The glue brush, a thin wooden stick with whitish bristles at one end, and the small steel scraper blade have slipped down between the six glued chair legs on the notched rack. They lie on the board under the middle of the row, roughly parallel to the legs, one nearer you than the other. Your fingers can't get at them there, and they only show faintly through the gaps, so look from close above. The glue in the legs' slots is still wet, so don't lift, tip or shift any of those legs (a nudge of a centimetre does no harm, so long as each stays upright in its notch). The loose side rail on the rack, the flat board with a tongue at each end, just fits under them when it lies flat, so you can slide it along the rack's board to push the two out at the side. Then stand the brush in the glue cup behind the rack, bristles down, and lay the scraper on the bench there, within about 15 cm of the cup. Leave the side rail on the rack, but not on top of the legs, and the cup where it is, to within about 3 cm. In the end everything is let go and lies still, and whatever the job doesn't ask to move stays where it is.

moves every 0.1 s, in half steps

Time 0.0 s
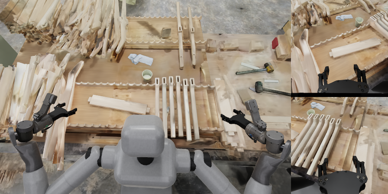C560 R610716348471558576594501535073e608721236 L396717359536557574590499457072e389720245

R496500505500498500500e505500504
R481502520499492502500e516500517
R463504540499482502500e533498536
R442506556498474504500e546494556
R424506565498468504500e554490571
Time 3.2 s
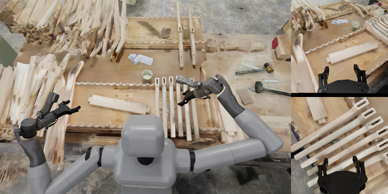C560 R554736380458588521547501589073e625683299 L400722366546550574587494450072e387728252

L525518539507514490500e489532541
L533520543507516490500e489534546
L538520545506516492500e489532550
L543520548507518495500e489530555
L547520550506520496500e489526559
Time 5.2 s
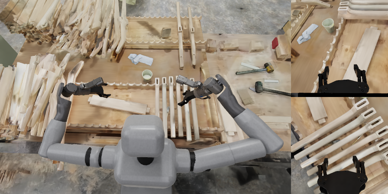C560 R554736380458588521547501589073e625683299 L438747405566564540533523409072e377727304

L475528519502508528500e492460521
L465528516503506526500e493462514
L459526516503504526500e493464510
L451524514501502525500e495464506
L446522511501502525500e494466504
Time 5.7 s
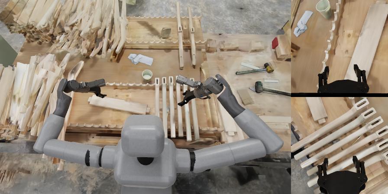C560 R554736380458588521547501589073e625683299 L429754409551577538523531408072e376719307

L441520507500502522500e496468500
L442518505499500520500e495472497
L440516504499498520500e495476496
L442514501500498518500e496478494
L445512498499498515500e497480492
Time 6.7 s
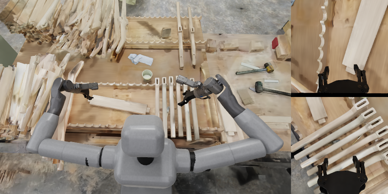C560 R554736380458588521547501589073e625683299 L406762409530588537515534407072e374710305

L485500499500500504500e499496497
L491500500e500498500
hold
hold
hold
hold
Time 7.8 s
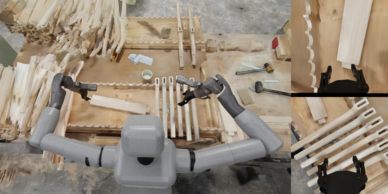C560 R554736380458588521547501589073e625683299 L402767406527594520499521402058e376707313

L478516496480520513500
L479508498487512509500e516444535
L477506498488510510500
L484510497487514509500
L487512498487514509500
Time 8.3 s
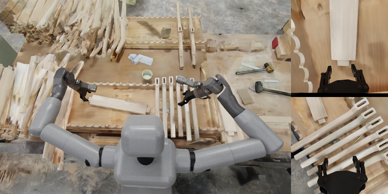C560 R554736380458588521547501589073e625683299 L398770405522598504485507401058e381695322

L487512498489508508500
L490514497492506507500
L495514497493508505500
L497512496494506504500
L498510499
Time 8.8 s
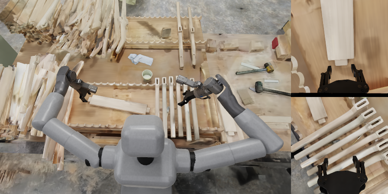C560 R554736380458588521547501589073e625683299 L396774404517598497479500402058e385691327

L502508501
L504510500
L505512498
L505510498
L504510497
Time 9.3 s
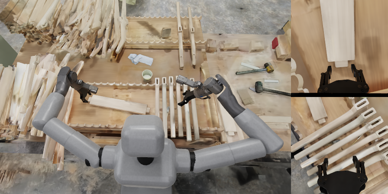C560 R554736380458588521547501589073e625683299 L397775404517598497479500402058e385691328

L504510497
L504510497
L503510499
L503510499
L504510497
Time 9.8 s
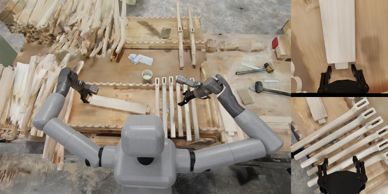C560 R554736380458588521547501589073e625683299 L397777404517598497479500402058e385692328

L505510498
L505510498
L503510499
L503508499
L503506499
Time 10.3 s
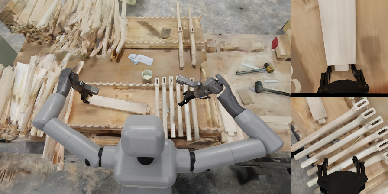C560 R554736380458588521547501589073e625683299 L398778404517598497479500402058e385692328

hold
L503502499500502500468
L503502499500502500468
L503502499500500500479
L500502500500500500487
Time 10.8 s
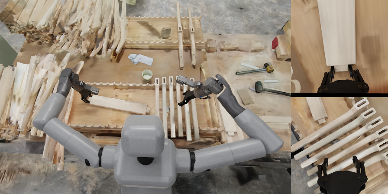C560 R554736380458588521547501589073e625683299 L398779404517599497479500402040e385692328

L500502500500500500487
L500502500500500500487
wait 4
R511502501500506500472 L502500501
R524504501500512500472 L502496501
R529506501502514501481 L504494502
R524506501502512501500 L504494502
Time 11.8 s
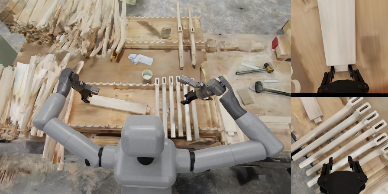C560 R558737380460588524552500585046e626686297 L398779404517599497479500402040e385692328

R520504501500510500500 L515494505500498500490
R517504502501508498500 L526494510500494500490
R517504502501508498500 L533494514501492498490
R518504500500508500500 L532494516501492498490
R520502501500508500500 L530496517501492498490
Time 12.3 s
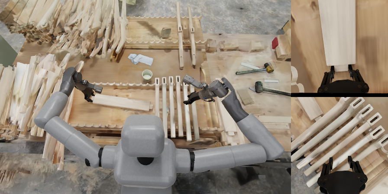C560 R563738380462588528560500580045e627688294 L404778406517598497485499401040e387691330

R519504502500508500500e501498485 L531496518501492498490
R517504502500508500500e501496485 L531494515500492500490
R521502502502510501500 L531494515502492501490
R523502502502512501500 L533494514503494499490
R524504501500512500500 L531496513501494498490
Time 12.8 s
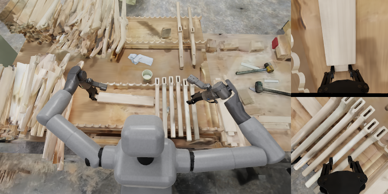C560 R568739381465588531567500575045e628690291 L411778408517599498492499400040e389691333

R524504501500512500500 L533496514501492498490
R523504502500512500500 L531494513502492501490
R523506502500512500500 L529494510
R526506502500514500500 L529494505
R529506501502514501500 L530494503
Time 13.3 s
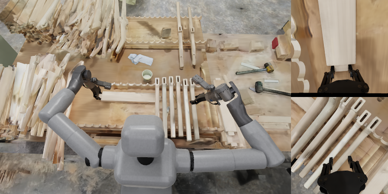C560 R575741382469589535575500566045e629693288 L417778410516599499496500400040e391690335

R530502503502514501500 L530494503
R519498502502510501500 L522494504
R517498502501508498500 L523494502501500498514
R517500502500508500500 L530496501
R517500502500508500500 L535496501501502498496
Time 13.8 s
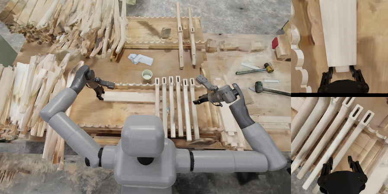C560 R580742382472589537580500560045e629692285 L422778410516599499496500400050e392690336

R518500504502508501500 L536496500501502498489
R519500502502508501500 L537498498501502498491
R519502502500508500500e499488488 L537498498
R518500504501508498500e498486490 L537498498
R518502504501508498500 L536498500
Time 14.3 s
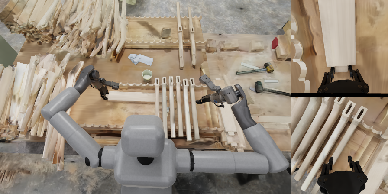C560 R585742382475589539584500554045e628690282 L430778410517599500495501400040e393689338

R515502501502508501500 L536498500
R513502500501508503500e495482487 L537498498
R513500502500508500500e493468488 L537498498e516488512
R519502502501508498500 L537498498e516488512
R517506502500508500500 L531496500
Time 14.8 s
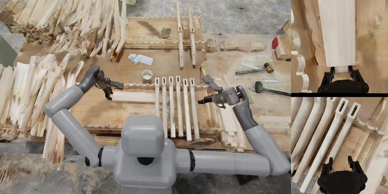C560 R588743382478588541588500548045e627687280 L438778410517599500495500400040e396688340

R514504503500508500500e490464488 L532496498
R513504502500506500500e486450489 L534496499
R519508498499508497500 L535498497
R514510498500508500500 L537498498
R512506499500508500500e488468492 L537498498
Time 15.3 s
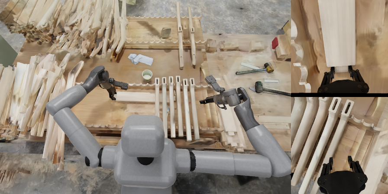C560 R592744383480588543591500542045e626681278 L445778409517599500496501400040e399687342

R510506498500508500500e486462491 L537498498
R513510495499508497500 L537498498
R509512495500506500500 L537498498
R509506500502506501500 L537498498
R509506500502506501500 L535498497
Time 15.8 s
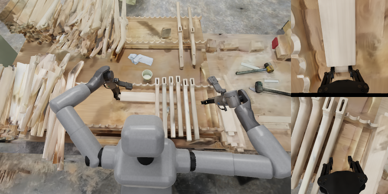C560 R595746382483588544593500536045e624677276 L452778409517599500495501400040e402687345

R507506499500506500500 L535498497
R505508498500508500500 L535498497
R505508498502508501500 L537498498
R505508498502506501500 L537498498e522490513
R506506496502506501500 L537498498e523490511
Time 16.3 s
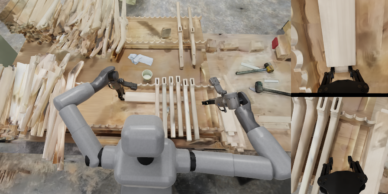C560 R597748382486588546595500530045e624677275 L460779409518598500496500400040e405686347

R505506498502508501500 L531496500
R505508498500508500500 L531496500
R504508497500506500500 L534496499
R504508497502506501500 L534498499
R504508497502508501500 L534498499
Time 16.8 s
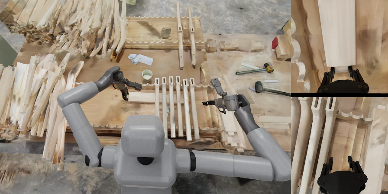C560 R598749382489587548597500523045e623676274 L467779408517599500495500400040e410686350

R504508497501508498500e504512495 L534498499
R504510497501506498500e505516494 L534498499
R499510497501506503500 L536496500
R502508496501506503500 L536496500
R504508497502506501500 L536496500
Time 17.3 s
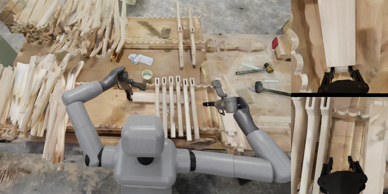C560 R600752381492587549599500517045e624677273 L475779408517599500495500400040e414686352

R504508497503508499500 L534498499
R504510497502508501500e505516494 L534498499
R504510497500506500500e507520495 L534498499
R499510497502506501500 L536498500
R500510496502506501500 L536498500
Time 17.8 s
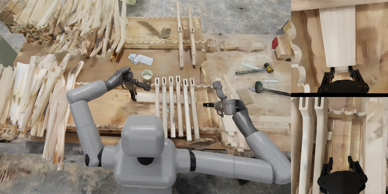C560 R601754381495586551599499510045e624679271 L482779407517599500495501400040e419686354

R503510495500508500500 L534496499
R504508497500508500500e504516495 L534496499
R504510497502506501500e505518494 L536496500
R501510498501506503500 L534498499
R504510497502508501500 L534498499
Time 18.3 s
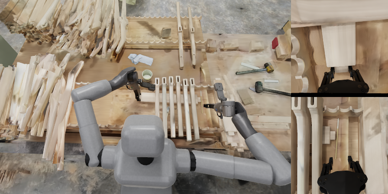C560 R603756380499586552600500504045e625680271 L490779407517599500495501400040e424687356

R502512496502508501500 L534498499
R503514495502508501500 L537498498
R504512495502510501500e504514495 L535498497
R505514494500510500500e504516495 L535498497
R498506499 L524498501
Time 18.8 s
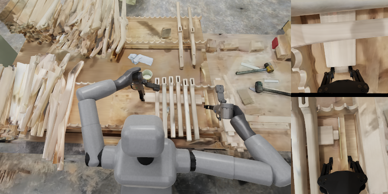C560 R605759379503585553600499496045e625682270 L496779407517599500495501400040e429688358

R496502500 L513498500498500499487
L504496500498498499487
L503496499498500499488
hold
hold
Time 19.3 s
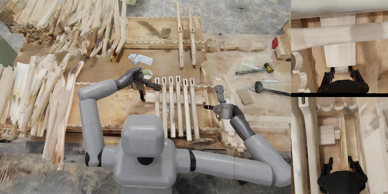C560 R604759379503585553600500495045e625682270 L498779407517599499495500400040e430688358

L500494500
L497492501
L486492502
L474496503
Re504514497 L467498504
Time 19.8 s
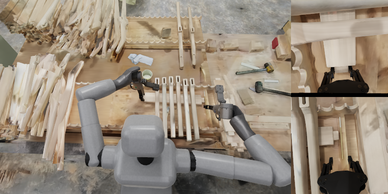C560 R604759379503585553600500495045e625682270 L496778407517598498495499400040e428688358

Re504516495 L467498504
L465496503
L465496503
L465498503
L468498502
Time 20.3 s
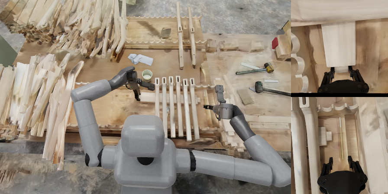C560 R604759379502585553600500495045e625684270 L488778407518598499495499400040e422687356

L466498501
L465498503
L465498503
L465498503
Re504514497 L465498503
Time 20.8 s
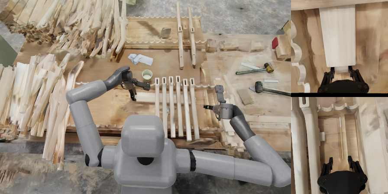C560 R604759379503585553600500495045e625684270 L480778407518598498495499400040e418686354

Re504516497 L465498503
L465496503
L465496503
L465498503
L466498501
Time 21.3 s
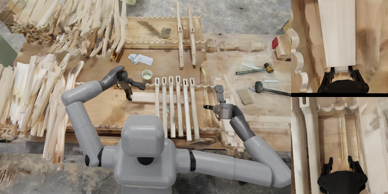C560 R604759379502585553600500496045e626686269 L473778408518598499495499400040e413686351

L466498501
L465498503
L465498503
L465498503
L468498502
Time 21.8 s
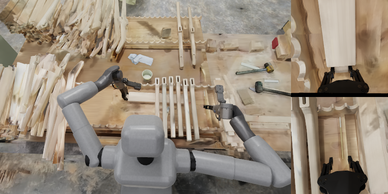C560 R604759379502585553600500496045e626686269 L465778408518598499495499400040e409685349

L468498502
L466498501
Re502512496 L463498502
Re502512496 L465498503
L465498503
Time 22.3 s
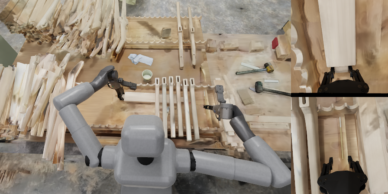C560 R604759379503585553600500496045e626687269 L458778408518598498494499400040e405685347

L465496503
L464496505
L465496503
L465498503
L465498503
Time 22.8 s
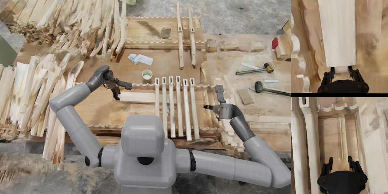C560 R604759379502585553600500495045e626687269 L451778409518598498494499400040e402685344

L465498503
L462496504
L462496504
L464498505
L464498505
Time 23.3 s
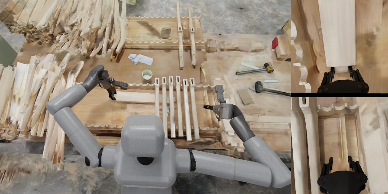C560 R604759379502585553600500496045e626687269 L444778409518598498494499400040e399686342

L465498503
L465496503
L465496503
L462498504
Re502512496 L462498504
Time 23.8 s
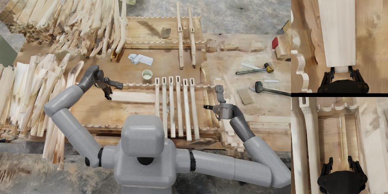C560 R604759379503585553600500495045e626687269 L436778409518598498494499400040e396686340

Re502512496 L462498504
L465498503e484510488
L465498503e484512488
L468498502
L466498501
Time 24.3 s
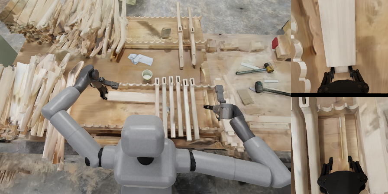C560 R604759379503585553600500496045e626689269 L428778410517598498494499400040e394688338

L466498501
L464498500
L464498500
L468498493
L471498486
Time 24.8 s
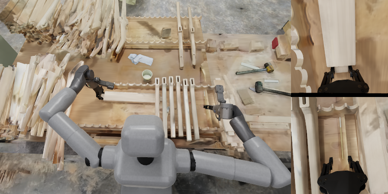C560 R604759379502585553600500496045e626689269 L421778409517598499495500400040e391689335

L480498477
L490500471
L493500468
L495498469
L497498470
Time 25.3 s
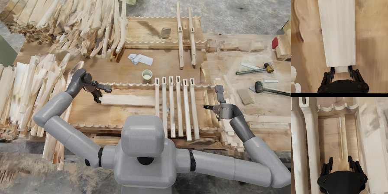C560 R604759379502585553600500496045e626689269 L419778403517599499495499400040e387689330

L497498470
L498500468e477514469
L498500468e477516469
L502500468
L502498468
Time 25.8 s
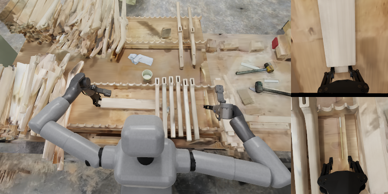C560 R604759379502585553600500496045e626689269 L418778395517599499495500400040e382691322

L500498469
L498498468
L500498469
L501500467
L501500467
